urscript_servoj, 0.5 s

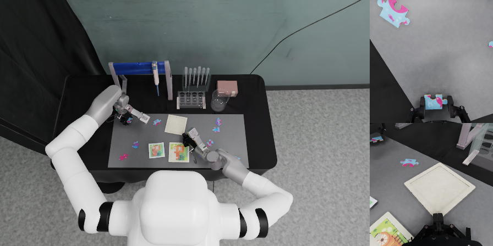R joints 21 43 -64 -101 44 10 -14, 421 -18 13, 65 60 -47, 67 -74 0, 0. L joints -80 41 98 -64 3 3 -71, 494 299 31, 0 0 -100, -94 35 0, 39. Camera 19 -30 1186, 38 1 -93, 4 -100 1
servoj([0.3650, 0.7446, -1.1153, -1.7626, 0.7595, 0.1824, -0.2377]) # right
rq_move(255) # right
servoj([-1.3893, 0.7096, 1.7070, -1.1190, 0.0551, 0.0544, -1.2385]) # left
rq_move(113) # left

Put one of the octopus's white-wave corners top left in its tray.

servoj([0.3636, 0.7466, -1.1169, -1.7620, 0.7603, 0.1831, -0.2379]) # right
servoj([-1.4628, 0.4087, 1.8538, -1.0581, 0.1476, -0.3668, -1.1819]) # left
rq_move(137) # left
